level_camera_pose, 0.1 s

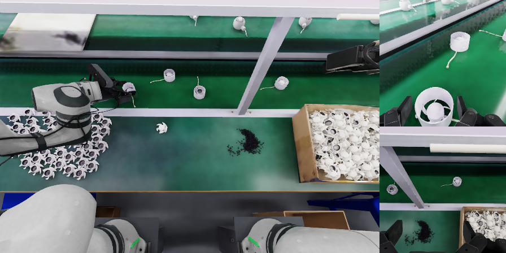R 330 304 278, 0 86 52, 100 1 -2, 89. L -255 708 521, 62 56 56, 67 0 -74, 70. Camera 720, 2 90 43, 100 -2 0
R582576319500586552600501498089 L436677380562556556567500426070

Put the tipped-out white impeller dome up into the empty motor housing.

L436677380561556555567500426074
